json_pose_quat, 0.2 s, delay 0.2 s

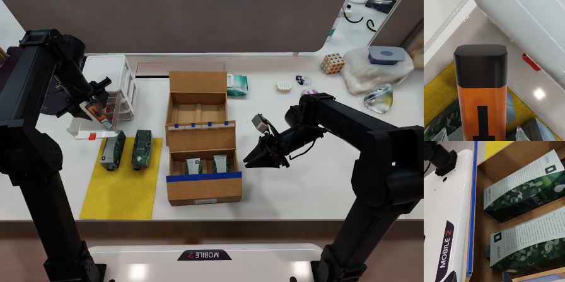R 267 -110 132, -32 87 -38, 80 3 -60, 29. L 433 341 130, -1 -1 -100, 74 -68 0, 37. Camera 0 -4 704, 50 -1 -86, -1 -100 1
{"right": {"position": [0.267, -0.110, 0.132], "rotation": [0.540, -0.682, -0.473, -0.140], "gripper": 0.029}, "left": {"position": [0.433, 0.341, 0.130], "rotation": [0.004, 0.916, 0.402, -0.007], "gripper": 0.037}}

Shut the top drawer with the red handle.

{"right": {"position": [0.244, -0.110, 0.125], "rotation": [0.556, -0.701, -0.443, -0.053], "gripper": 0.030}, "left": {"position": [0.431, 0.342, 0.155], "rotation": [-0.016, 0.916, 0.399, 0.030], "gripper": 0.038}}
